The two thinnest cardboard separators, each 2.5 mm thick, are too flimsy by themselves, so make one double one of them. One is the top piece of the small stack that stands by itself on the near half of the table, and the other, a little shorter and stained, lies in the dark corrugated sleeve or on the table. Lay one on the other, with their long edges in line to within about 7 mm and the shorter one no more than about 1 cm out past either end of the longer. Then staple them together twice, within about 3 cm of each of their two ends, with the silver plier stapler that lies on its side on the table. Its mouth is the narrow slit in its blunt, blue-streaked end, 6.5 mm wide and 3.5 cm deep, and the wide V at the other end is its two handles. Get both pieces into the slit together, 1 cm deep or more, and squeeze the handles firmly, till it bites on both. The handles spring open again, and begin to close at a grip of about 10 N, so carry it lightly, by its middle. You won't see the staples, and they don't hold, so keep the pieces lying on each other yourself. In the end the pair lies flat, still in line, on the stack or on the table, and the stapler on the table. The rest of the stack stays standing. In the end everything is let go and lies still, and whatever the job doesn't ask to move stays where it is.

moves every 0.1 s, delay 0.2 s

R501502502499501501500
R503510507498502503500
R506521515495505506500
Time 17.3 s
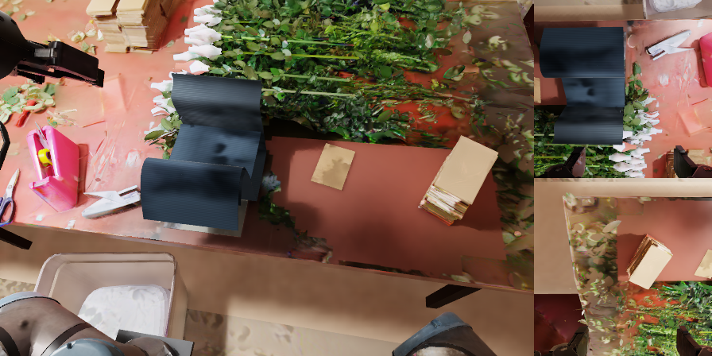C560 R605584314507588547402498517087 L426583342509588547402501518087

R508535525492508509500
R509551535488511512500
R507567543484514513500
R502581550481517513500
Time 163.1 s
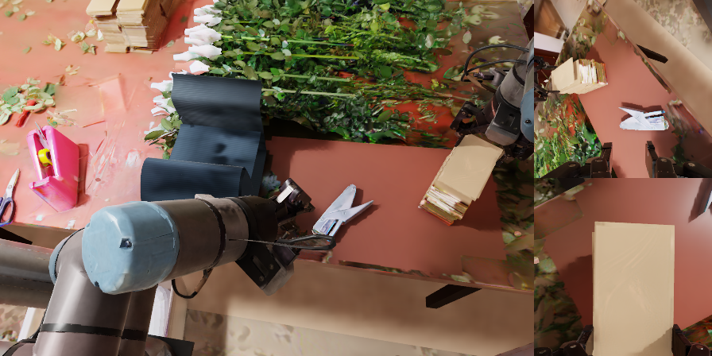C560 R596660349500600500421500561077 L504628306551576540441565452036

R500505501
R499506500
R499506500
R499506500
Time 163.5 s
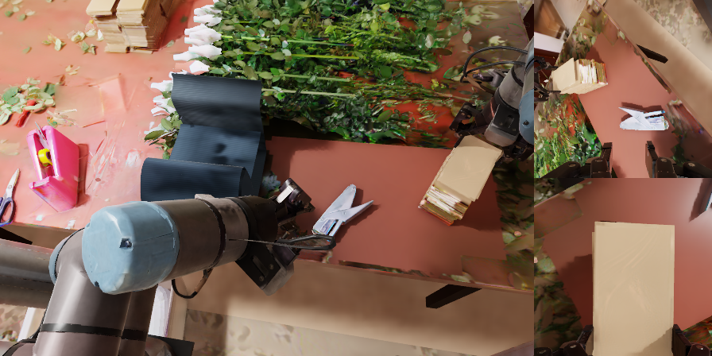C560 R596661349500600500421500561077 L504628306551576540441565452036

R499505500
R499504500
R499503500
R499502500
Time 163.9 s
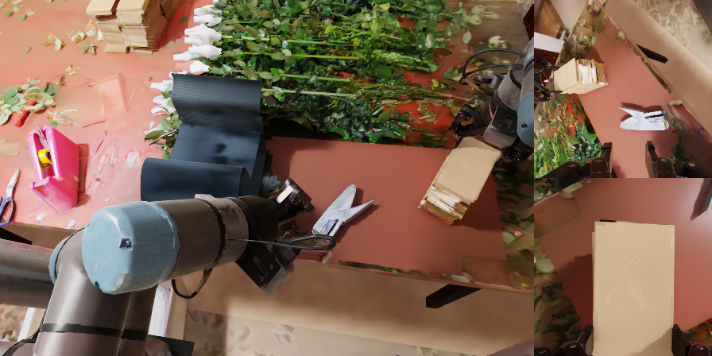C560 R596662349500600500421500561077 L504628306551576540441565452036

hold
hold
hold
R500500500500500500514
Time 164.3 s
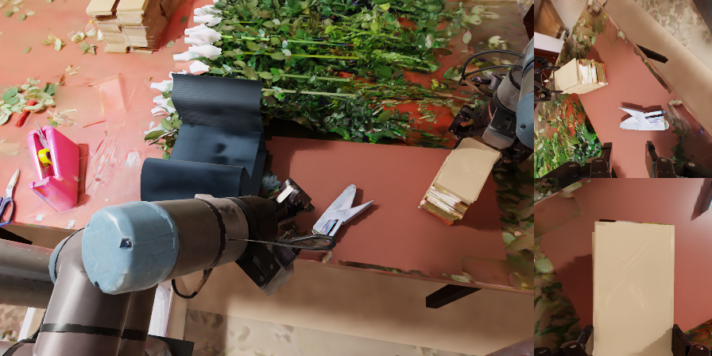C560 R596663349500600500421500561077 L504628306551576540441565452036

R500500500500500500511
R500500500500500500511
R500500500500500500511
R500500500500500500506
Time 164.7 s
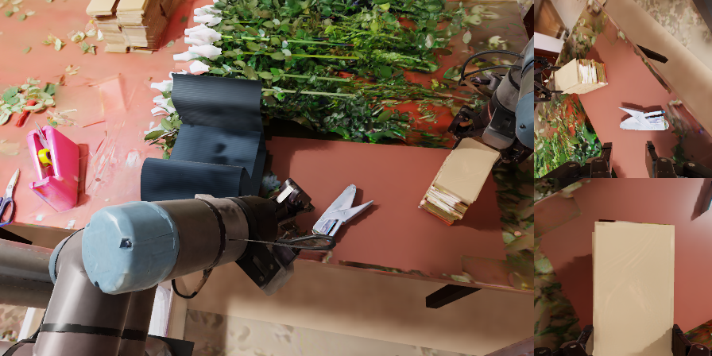C560 R596663349500600500421500561079 L504628306551576540441565452036

R501500500
R501500500
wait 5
R500493500
R500487500
R500481500
R500477501
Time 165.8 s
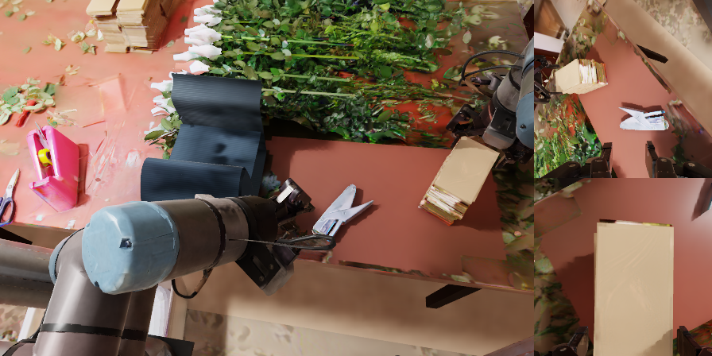C560 R596663349500600500421500561088 L504628306551576540441565452036

R500475501
R500474501
R500474501
R499473500
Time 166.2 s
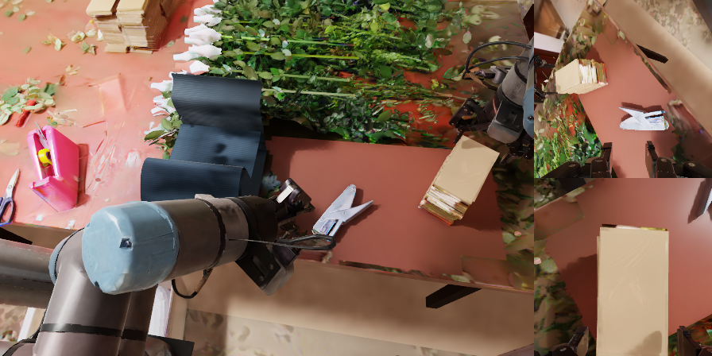C560 R596658349500600500421500561088 L504628306551576540441565452036

R499473500
R499473500
R499479500
R500485501
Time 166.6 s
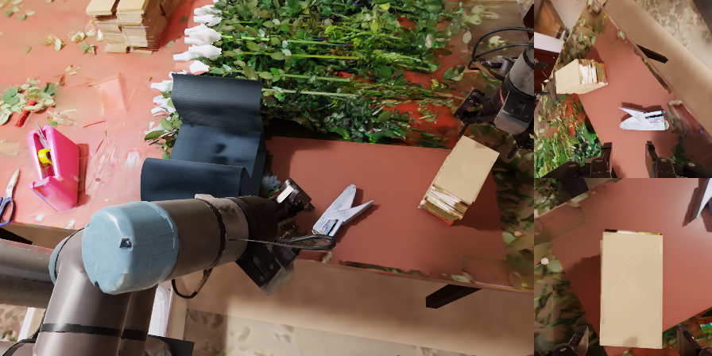C560 R596652349500600500421500561088 L504628306551576540441565452036

R500491501
R500495501
R499497500
R499498500
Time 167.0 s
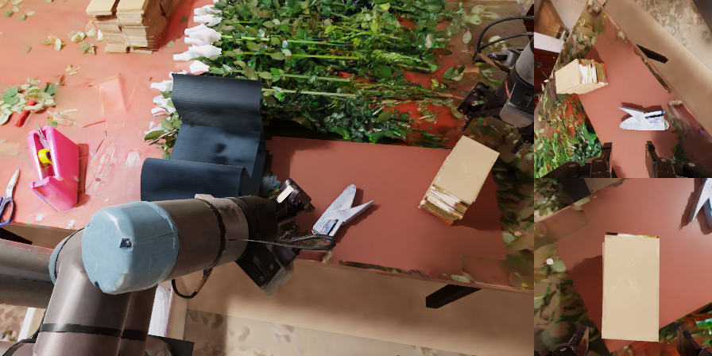C560 R596648349500600500421500561088 L504628306551576540441565452036

R499498500
hold
hold
hold
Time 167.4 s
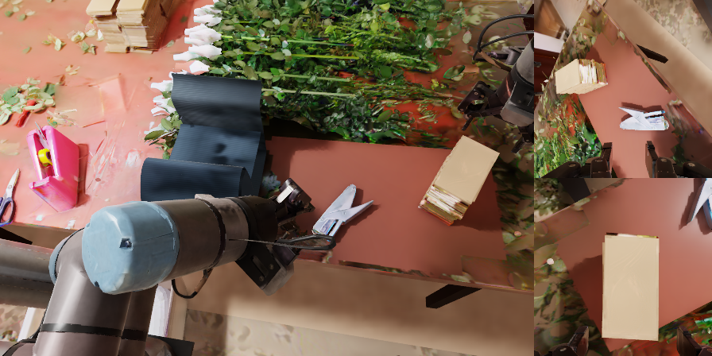C560 R596648349500600500421500561088 L504628306551576540441565452036

hold
hold
hold
hold
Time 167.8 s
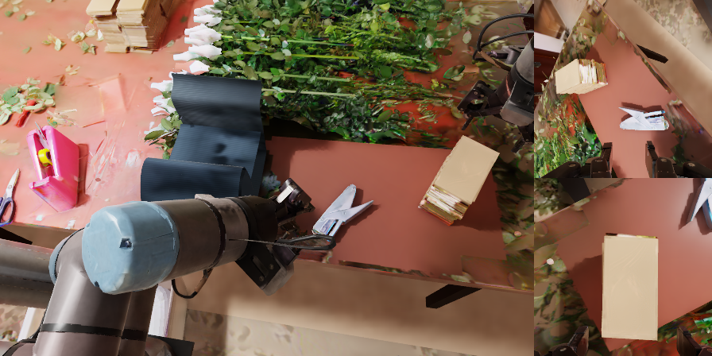C560 R596648349500600500421500561088 L504628306551576540441565452036

hold
hold
hold
hold
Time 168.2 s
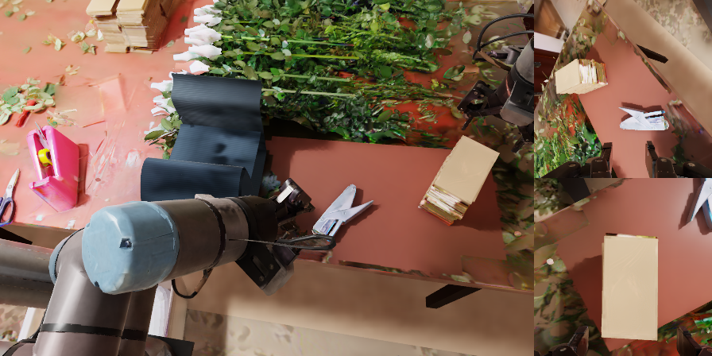C560 R596648349500600500421500561088 L504628306551576540441565452036

hold
hold
hold
hold
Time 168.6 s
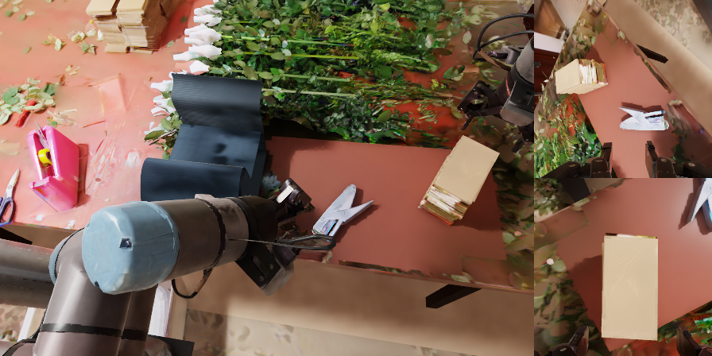C560 R596648349500600500421500561088 L504628306551576540441565452036

done
